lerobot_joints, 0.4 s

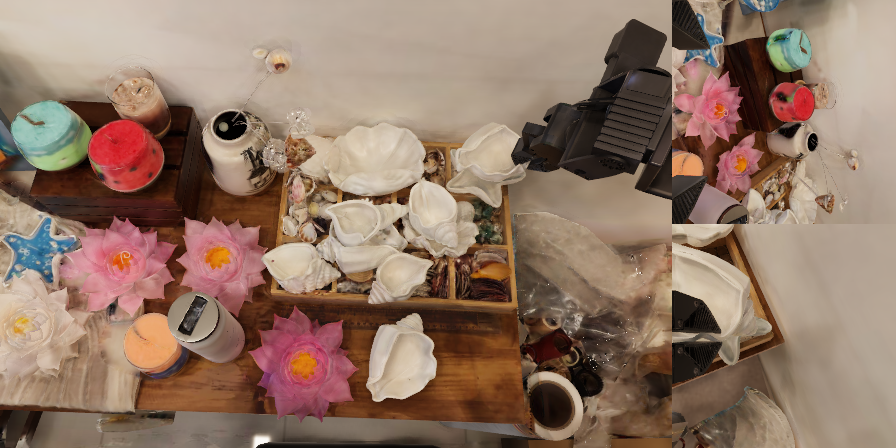R joints -89 -55 94 -98 -152 16 -62, 552 -222 144, 35 4 -93, -37 -91 -18, 7. L joints 27 24 75 -151 7 73 -87, 261 447 281, 74 -31 -59, -37 -93 2, 103. Camera 176 47 779, 38 1 -92, 3 -100 0
{"right_j1.pos": -88.8, "right_j2.pos": -54.8, "right_j3.pos": 94.2, "right_j4.pos": -97.7, "right_j5.pos": -152.2, "right_j6.pos": 16.2, "right_j7.pos": -62.0, "right_grip.pos": 7, "left_j1.pos": 27.0, "left_j2.pos": 24.4, "left_j3.pos": 74.9, "left_j4.pos": -150.6, "left_j5.pos": 7.3, "left_j6.pos": 73.1, "left_j7.pos": -87.2, "left_grip.pos": 100}

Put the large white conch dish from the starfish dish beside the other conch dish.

{"right_j1.pos": -88.0, "right_j2.pos": -62.1, "right_j3.pos": 94.2, "right_j4.pos": -110.2, "right_j5.pos": -148.0, "right_j6.pos": 12.0, "right_j7.pos": -62.2, "right_grip.pos": 0, "left_j1.pos": 27.0, "left_j2.pos": 24.4, "left_j3.pos": 74.9, "left_j4.pos": -150.6, "left_j5.pos": 7.3, "left_j6.pos": 73.1, "left_j7.pos": -87.2, "left_grip.pos": 100}
